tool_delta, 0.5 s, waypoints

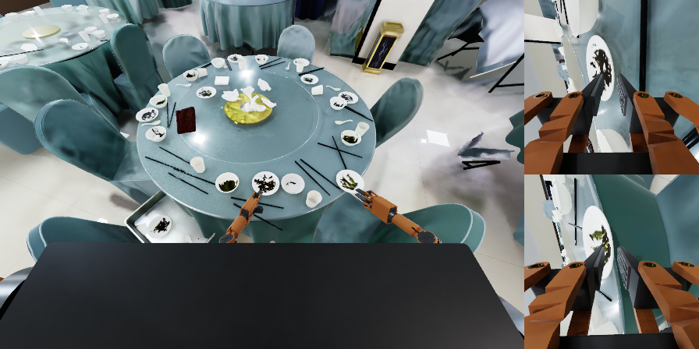R 489 795 401, -21 56 80, 15 83 -54, 19. L -6 786 382, 32 55 77, -21 84 -51, 21. Base. Camera 823, 1 84 54, 100 -1 0

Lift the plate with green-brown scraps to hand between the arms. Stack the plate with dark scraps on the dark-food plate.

R500499503500500500502 L500500520500500500501 B500500500
